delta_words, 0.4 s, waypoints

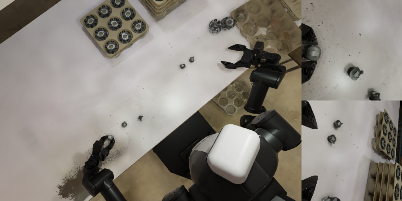R 433 981 384, -70 59 40, 51 2 86, 92. L -262 1119 -118, 22 82 54, 93 -1 -36, 31. Camera 1141, 0 99 11, 100 0 0

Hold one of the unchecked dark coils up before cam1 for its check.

L up 19 tipaway 0 close 31
